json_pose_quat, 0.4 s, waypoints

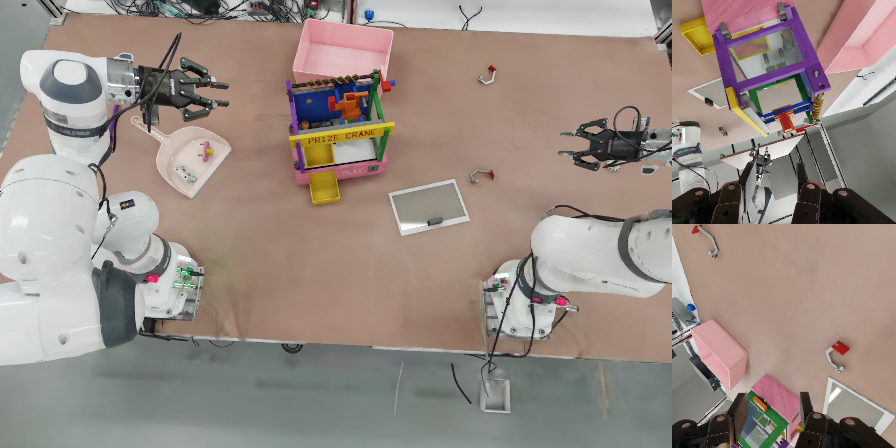R 364 -607 212, 37 72 -59, -73 -17 -66, 45. L 331 296 401, 25 -87 -43, 95 13 30, 33. Camera -207 10 1090, 32 1 -95, 5 -100 1
{"right": {"position": [0.364, -0.607, 0.212], "rotation": [0.454, -0.763, 0.459, 0.034], "gripper": 0.045}, "left": {"position": [0.331, 0.296, 0.401], "rotation": [0.473, 0.614, 0.583, -0.245], "gripper": 0.033}}

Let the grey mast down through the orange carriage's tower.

{"right": {"position": [0.273, -0.746, 0.163], "rotation": [0.322, -0.742, 0.577, 0.116], "gripper": 0.044}, "left": {"position": [0.331, 0.296, 0.402], "gripper": 0.034}}
